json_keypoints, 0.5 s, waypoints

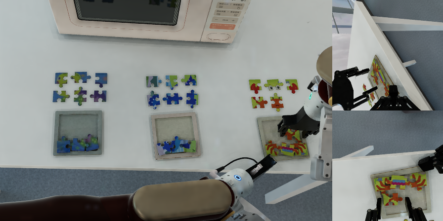R 452 -361 25, -4 -4 -100, 7 100 -4, 46. L 382 -302 13, 43 -69 -58, -37 45 -81, 0. Camera 168 12 892, 36 -8 -93, -1 -100 8
{"right": {"points": [457.4, -356.1, 145.0, 449.8, -393.5, 26.5, 454.7, -327.7, 23.8]}, "left": {"points": [330.4, -219.4, 83.3, 378.6, -297.4, 5.3, 386.0, -306.5, 21.5]}}

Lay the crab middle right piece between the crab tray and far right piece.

{"right": {"points": [457.4, -356.5, 134.1, 449.8, -394.0, 15.7, 454.8, -327.8, 13.0]}, "left": {"points": [330.4, -218.3, 82.1, 378.6, -295.6, 3.4, 386.1, -304.8, 19.5]}}
